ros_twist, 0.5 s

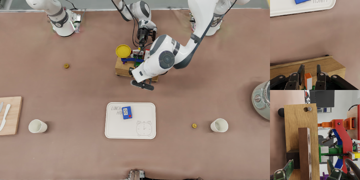R 260 32 95, 99 -12 0, 0 0 100, 67. L 451 1 153, -20 -36 -91, -13 -91 39, 25. Camera 852 20 1050, -33 -2 -94, -1 100 -2

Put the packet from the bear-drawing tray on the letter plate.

right_twist: {linear: {x: -0.074, y: -0.015, z: 0.053}, angular: {x: 0.10, y: 0.08, z: -0.05}}
right_gripper: {position: 0.076}
left_twist: {linear: {x: 0.062, y: 0.104, z: 0.012}, angular: {x: 0.04, y: -0.14, z: -0.48}}
left_gripper: {position: 0.060}
